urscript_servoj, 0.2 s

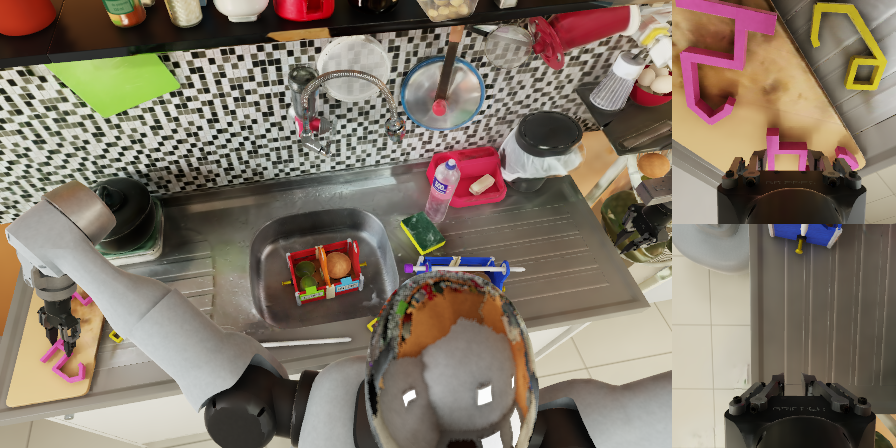R joints -93 -42 41 82 35 17 -76, 441 -491 303, 0 0 -100, 96 29 0, 20. L joints 106 40 18 -77 -74 25 48, 116 757 128, -46 19 -86, -38 -93 0, 48. Camera -108 80 1127, 54 7 -84, 12 -99 0
servoj([-1.6204, -0.7256, 0.7097, 1.4352, 0.6118, 0.3000, -1.3232]) # right
rq_move(206) # right
servoj([1.8470, 0.6944, 0.3081, -1.3471, -1.2873, 0.4312, 0.8452]) # left
rq_move(135) # left

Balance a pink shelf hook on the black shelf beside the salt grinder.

rq_move(203) # right
servoj([1.7938, 0.7492, 0.3618, -1.3709, -1.2846, 0.4057, 0.8818]) # left
rq_move(166) # left
